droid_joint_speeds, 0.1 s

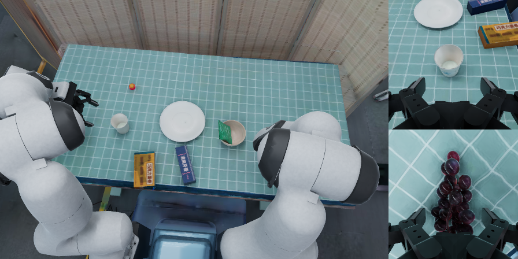R joints 4 12 -22 -157 22 168 -34, 350 -397 22, -1 0 -100, -76 -65 0, 85. L joints 7 17 26 -124 -42 108 103, 454 390 144, 0 -63 -77, -100 0 1, 85. Camera -28 -44 1160, 40 2 -91, 7 -100 1

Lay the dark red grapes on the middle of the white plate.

[0.00, 0.00, 0.00, 0.00, 0.00, 0.00, 0.00, 0.47, 0.01, -0.04, 0.00, -0.03, -0.01, -0.04, 0.01, 0.00]
